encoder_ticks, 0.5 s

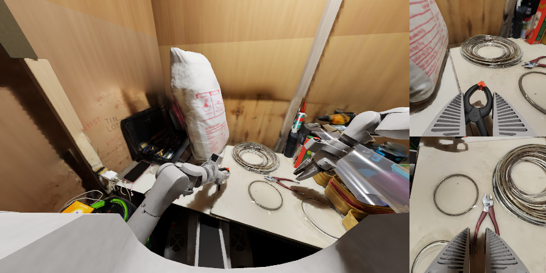R joints 63 -83 -171 -82 35 -4 65, 179 -468 111, 11 35 -93, 94 -35 -2, 31. L joints 85 14 32 -135 -20 73 7, 233 -88 82, 63 -49 -60, -62 -78 -1, 59. Base. Camera -237 24 588, 87 0 -50, 0 -100 0
2764,1100,105,1112,2441,2004,2791,31,3011,2210,2406,510,1824,2880,2130,59,0,0,2048

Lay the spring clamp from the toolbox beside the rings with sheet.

2836,1046,98,1085,2401,1961,2811,32,2911,2022,2534,744,1830,2859,2271,19,0,0,2047
